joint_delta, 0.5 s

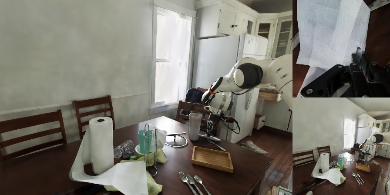R joints -41 47 -12 -88 32 132 -104, 469 -527 75, 19 12 -97, -54 84 0, 9. Camera 189 575 584, 60 -77 -22, -79 -62 1

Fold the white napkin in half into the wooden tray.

R543333476368450475564491
